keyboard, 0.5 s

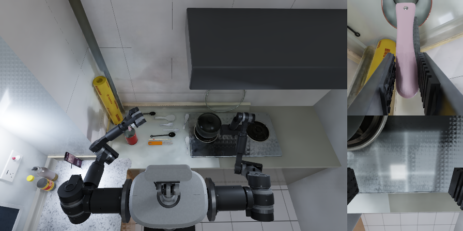R 422 1297 621, 0 100 0, 100 0 0, 80. L -311 1174 653, -37 91 21, -49 0 -87, 20. Camera 1444, 1 85 52, 100 -2 0

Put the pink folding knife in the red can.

L> a1 f144 w2 l1 x20
